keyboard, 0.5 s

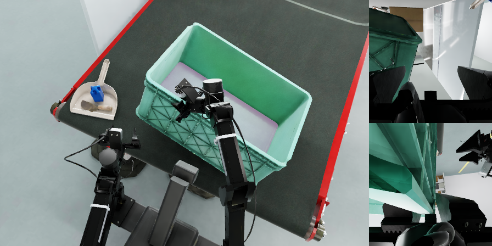R -31 954 682, -76 48 44, -54 -10 -83, 19. L -235 1100 662, 14 3 99, -99 1 14, 84. Camera 1329, 0 85 53, 100 0 0

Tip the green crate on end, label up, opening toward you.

R> d63 r57 s6 i6 e6 j9 x19
